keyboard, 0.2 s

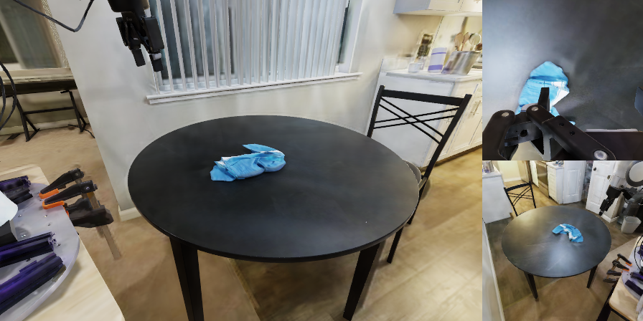R -220 50 578, 6 98 17, -72 -7 69, 83. Camera 411, -1 47 88, 100 2 0

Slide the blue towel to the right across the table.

> d18 f21 w10 x7
